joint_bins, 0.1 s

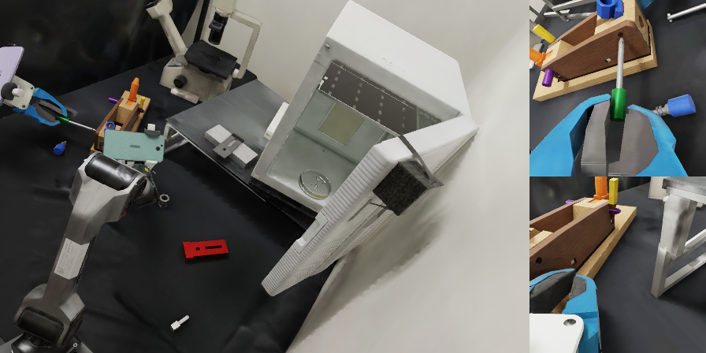R joints 17 117 -55 -47 -45 163, 490 22 49, 66 67 -34, 72 -70 -1, 0. L joints 23 78 -42 -67 49 -84, 391 196 88, 66 -51 -54, -75 -41 -52, 13. Camera -174 -509 867, 74 13 -66, 47 -80 37

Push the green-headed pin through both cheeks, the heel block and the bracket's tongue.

129 128 129 130 128 127 0 128 128 128 128 128 128 0
